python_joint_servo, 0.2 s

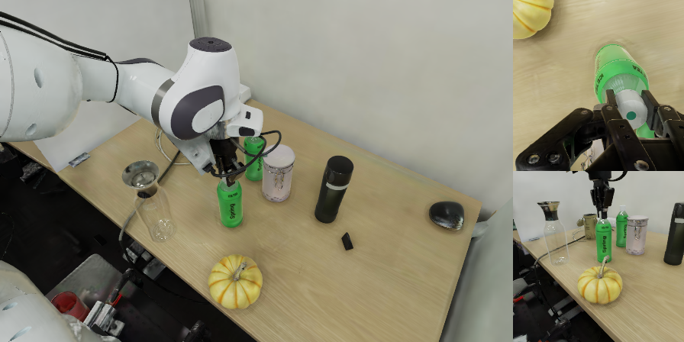R joints -2 -13 -2 -138 0 127 12, 465 -32 198, 0 0 -100, 30 95 -1, 30. Camera 102 -364 779, 55 37 -75, 56 -83 0
arm.servo_j([-0.035, -0.219, -0.037, -2.402, -0.007, 2.208, 0.213])
arm.gripper.move(0.030)

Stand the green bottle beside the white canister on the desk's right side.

arm.servo_j([-0.037, -0.246, -0.041, -2.382, -0.003, 2.161, 0.203])
arm.gripper.move(0.000)
